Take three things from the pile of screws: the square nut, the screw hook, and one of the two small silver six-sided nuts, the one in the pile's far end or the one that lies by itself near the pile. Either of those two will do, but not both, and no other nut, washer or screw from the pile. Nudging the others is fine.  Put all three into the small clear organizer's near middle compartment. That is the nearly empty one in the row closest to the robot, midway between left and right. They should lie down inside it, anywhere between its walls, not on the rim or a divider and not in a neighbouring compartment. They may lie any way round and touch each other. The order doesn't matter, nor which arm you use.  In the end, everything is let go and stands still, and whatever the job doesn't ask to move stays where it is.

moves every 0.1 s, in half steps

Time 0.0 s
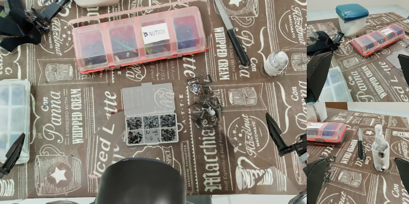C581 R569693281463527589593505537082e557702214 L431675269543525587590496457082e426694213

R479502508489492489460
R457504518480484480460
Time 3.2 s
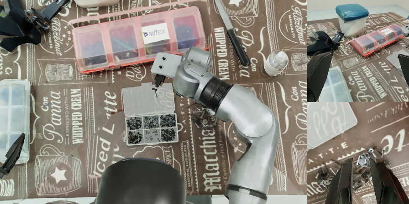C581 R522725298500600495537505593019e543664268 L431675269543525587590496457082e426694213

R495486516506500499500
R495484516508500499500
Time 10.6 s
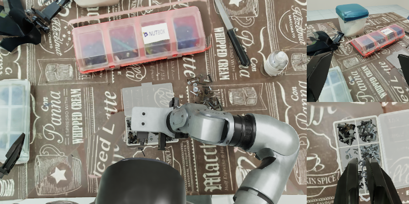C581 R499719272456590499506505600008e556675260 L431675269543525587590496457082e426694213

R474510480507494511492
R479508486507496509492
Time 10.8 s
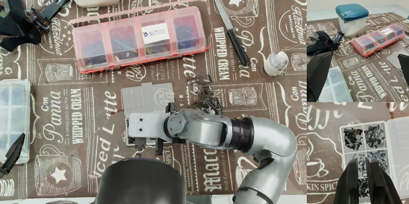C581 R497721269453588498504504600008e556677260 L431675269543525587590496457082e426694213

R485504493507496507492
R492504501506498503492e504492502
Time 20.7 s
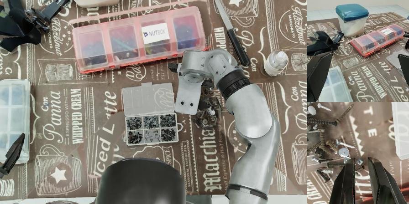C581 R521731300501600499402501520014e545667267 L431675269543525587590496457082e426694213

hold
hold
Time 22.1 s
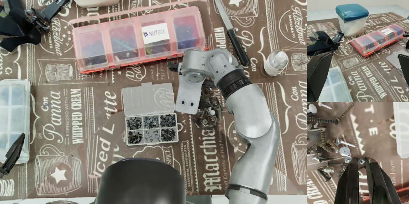C581 R521730301502600499402502520008e545666268 L431675269543525587590496457082e426694213

R478440480500492500493
R455424452500486502493
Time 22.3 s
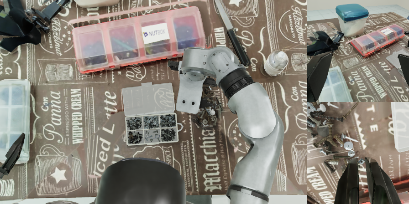C581 R521725299504600499402504519008e546664267 L431675269543525587590496457082e426694213

R439438431500482504493
R433460428501482506493
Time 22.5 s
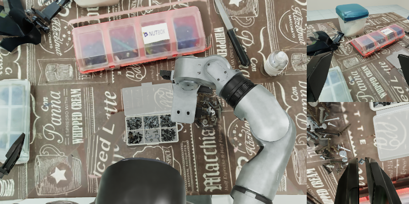C581 R516721292503600499401504513008e550661266 L431675269543525587590496457082e426694213

R439474431500484504493
R458480460502490504493
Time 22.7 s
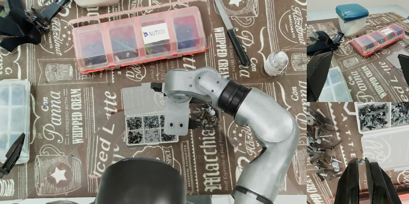C581 R512719286503600499400503508008e550660266 L431675269543525587590496457082e426694213

R460486459502490504493
R455488452502488504493
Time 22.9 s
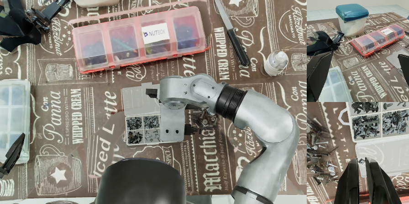C581 R509719283503600499400503505008e550660266 L431675269543525587590496457082e426694213

R446490437502484504493
R462490459502490504493
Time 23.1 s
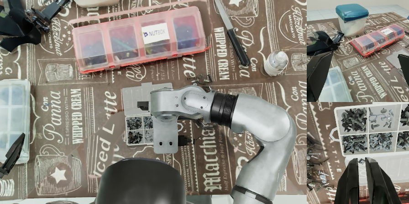C581 R505719277503600499400503500008e549660267 L431675269543525587590496457082e426694213

R469502469502494504493e482488506
R471510473502494502493e479492508
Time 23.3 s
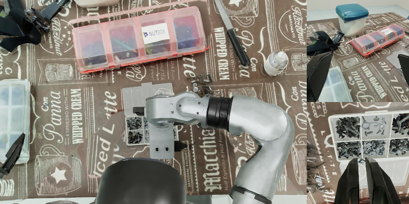C581 R503719275502600500400502499008e547659267 L431675269543525587590496457082e426694213

R473516466500494502493
R477516472500496502493
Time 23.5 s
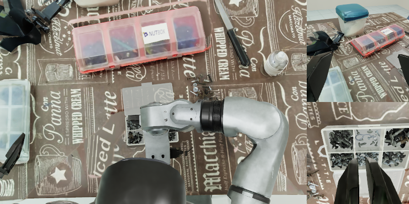C581 R501721271502600499400502497008e545660268 L431675269543525587590496457082e426694213

R482512480
R485508485502496502493
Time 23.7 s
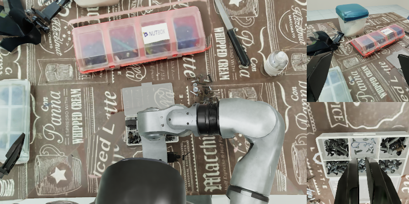C581 R500723269502600499400502496008e544661268 L431675269543525587590496457082e426694213

R491508493
R494510499
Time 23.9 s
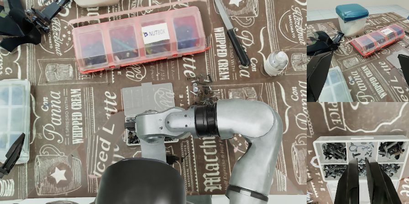C581 R499724268502600499400502495008e544661268 L431675269543525587590496457082e426694213

R496512502e492498503
R496514504e490498503
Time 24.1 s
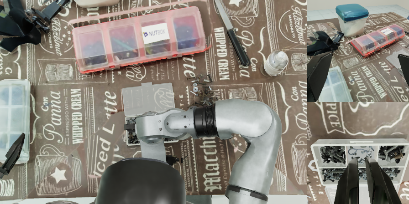C581 R499725268502600499400502494008e543662268 L431675269543525587590496457082e426694213

R496514504
R496510504
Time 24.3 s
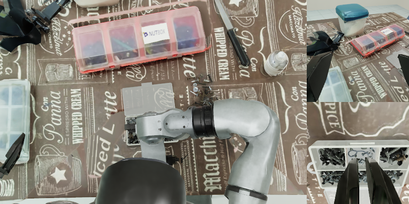C581 R499727268502600499400502494008e543662268 L431675269543525587590496457082e426694213

R496504504
R496498504
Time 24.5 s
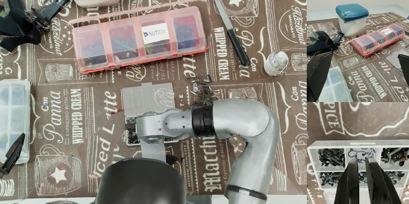C581 R499727268502600499400502495008e542662268 L431675269543525587590496457082e426694213

R496496502
R496496502
R496496502
R496496502
R496496502
R496496502
R496496502
R496496502
R496498502
R496498502
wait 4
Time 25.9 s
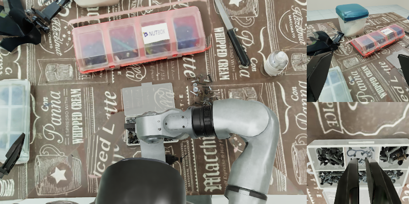C581 R499727268502600500400502495008e542662268 L431675269543525587590496457082e426694213

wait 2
R500498500500500500514
R500498500500500500505
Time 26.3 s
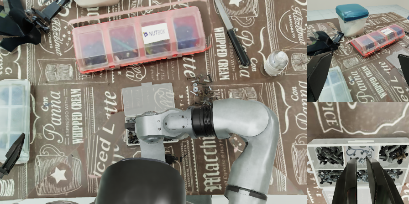C581 R498727269501600500400501495013e542662268 L431675269543525587590496457082e426694213

R500496500
R502494500
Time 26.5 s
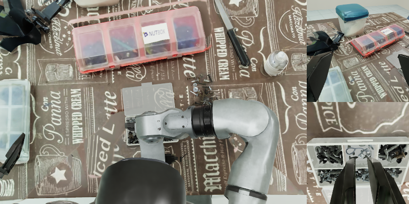C581 R498726269501600500400501495013e542662268 L431675269543525587590496457082e426694213

R502478498
R502462498
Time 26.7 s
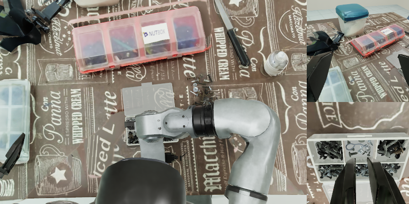C581 R498724270501600502400501495012e543660268 L431675269543525587590496457082e426694213

R516438501
R529422505
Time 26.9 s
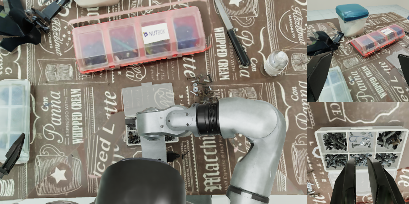C581 R500718271501600503400501496012e545657268 L431675269543525587590496457082e426694213

R547430512
R551450511494498501500
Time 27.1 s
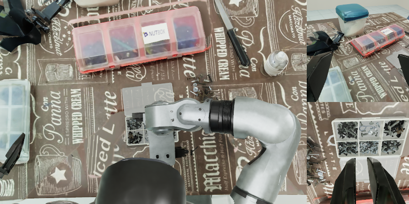C581 R504712273501600502400501496012e549653266 L431675269543525587590496457082e426694213

R549468512494498499500
R529482505
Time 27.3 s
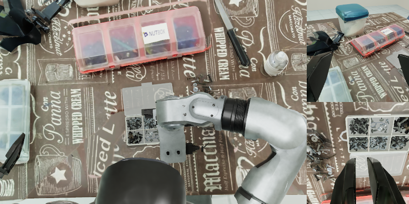C581 R508709274501600501400501495012e553651264 L431675269543525587590496457082e426694213

R525488506e513480489
R527492508e513480487
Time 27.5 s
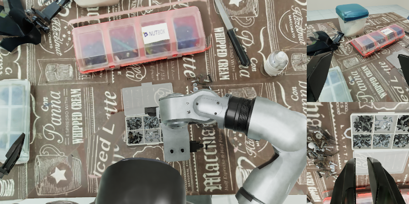C581 R510708275502600502400502494012e554650263 L431675269543525587590496457082e426694213

R531496509
R526500504
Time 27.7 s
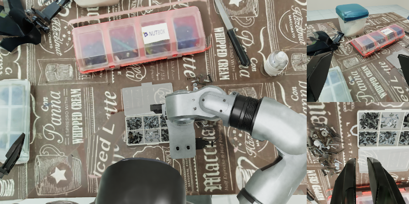C581 R513708276502600502400502494012e555648262 L431675269543525587590496457082e426694213

R522498504
R518498504
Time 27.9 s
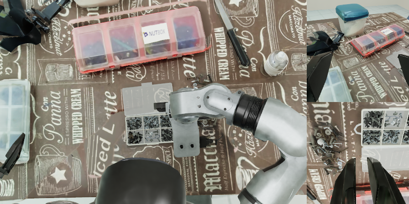C581 R514707277502600501400502494012e556648261 L431675269543525587590496457082e426694213

R516498505
R516500503
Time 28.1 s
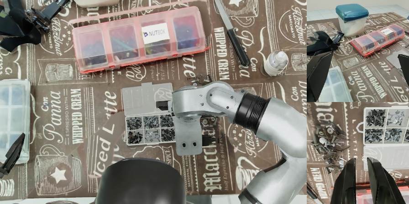C581 R515707278502600501400502494012e557648261 L431675269543525587590496457082e426694213

R518500502
R514500501
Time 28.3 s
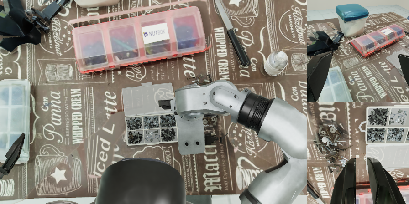C581 R517706278502600501400502494012e557648260 L431675269543525587590496457082e426694213

R510502501
R506504499e500492498
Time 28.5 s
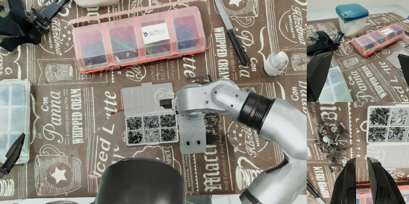C581 R517706278502600501400502494012e557647260 L431675269543525587590496457082e426694213

R506504497e500492498
R506504497
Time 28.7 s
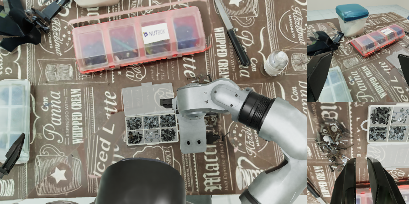C581 R517706279502600501400502494012e557647260 L431675269543525587590496457082e426694213

R504504496
R504502496
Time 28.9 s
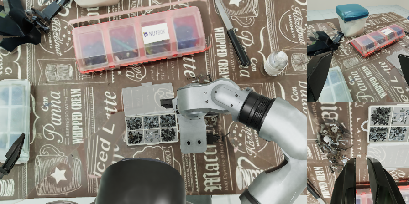C581 R517706278502600501400502494012e557647260 L431675269543525587590496457082e426694213

R504502496
R502502496
R502502496
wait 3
R502502498
hold
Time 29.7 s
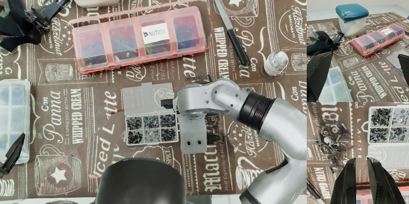C581 R518707278502600500400502495012e557647260 L431675269543525587590496457082e426694213

hold
hold
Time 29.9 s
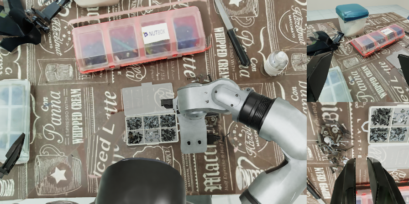C581 R518707278502600500400502495012e557647260 L431675269543525587590496457082e426694213

hold
hold
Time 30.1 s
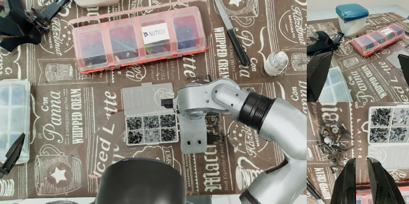C581 R518707278502600500400502495012e557647260 L431675269543525587590496457082e426694213

hold
hold
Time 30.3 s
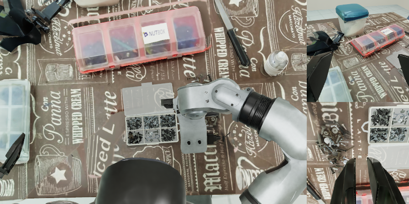C581 R518707278502600500400502495012e557647260 L431675269543525587590496457082e426694213

hold
hold
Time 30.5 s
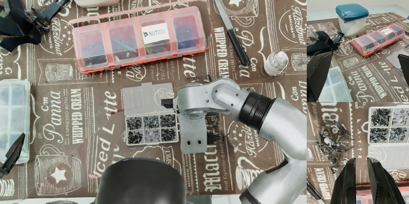C581 R518707278502600500400502495012e557647260 L431675269543525587590496457082e426694213

hold
hold
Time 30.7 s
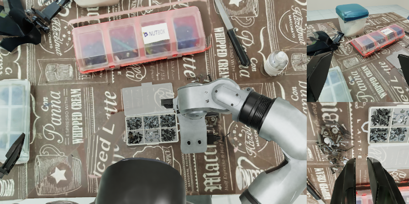C581 R518707278502600500400502495012e557647260 L431675269543525587590496457082e426694213

hold
hold
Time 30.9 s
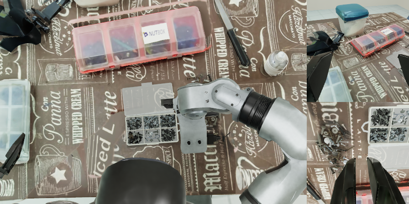C581 R518707278502600500400502495012e557647260 L431675269543525587590496457082e426694213

hold
hold
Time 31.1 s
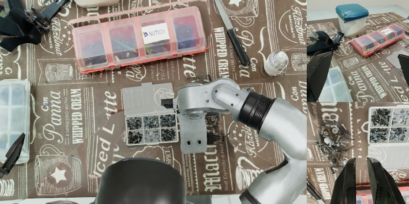C581 R518707278502600500400502495012e557647260 L431675269543525587590496457082e426694213

done
